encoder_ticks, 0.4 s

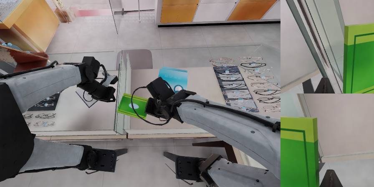R joints 39 90 44 -25 -8 52, 224 -16 14, 15 31 -94, -18 -93 -33, 0. L joints 1 95 53 -48 20 15, 267 178 25, 1 -34 -94, -24 -91 33, 0. Camera 67 3 541, 42 7 -90, 8 -100 -4
2493,3070,2545,1760,1953,2640,0,2065,3125,2649,1505,2277,2216,0

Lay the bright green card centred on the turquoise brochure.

2512,3118,2570,1763,1952,2662,0,2056,3157,2636,1526,2273,2200,0
